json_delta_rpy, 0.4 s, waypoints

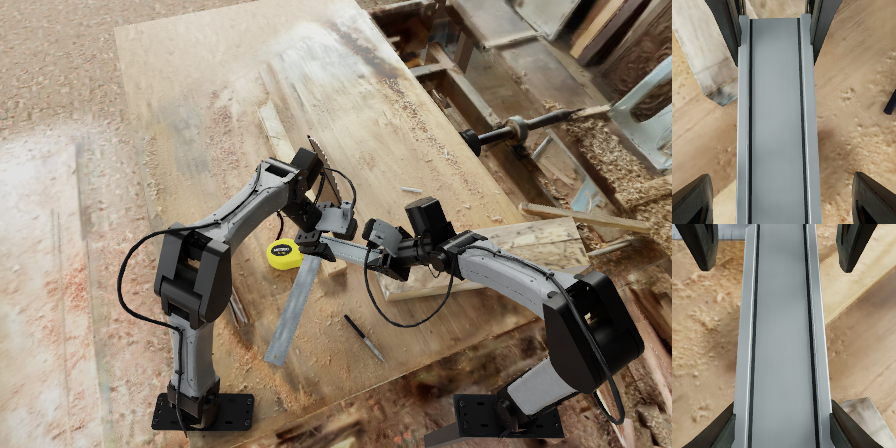R 307 -37 106, 23 68 -70, 96 -29 3, 40. L 330 45 126, -16 -55 -82, -96 29 -1, 68. Camera -106 39 908, 53 1 -85, 1 -100 0

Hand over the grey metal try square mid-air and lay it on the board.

{"right": {"position": {"x": -0.1, "y": -10.4, "z": 18.6}, "rotation": {"roll": 2.6, "pitch": -0.9, "yaw": -2.2}, "grip": 0.00}, "left": {"position": {"x": 7.6, "y": 27.9, "z": 34.0}, "rotation": {"roll": 0.5, "pitch": -0.2, "yaw": 0.4}, "grip": 0.72}}
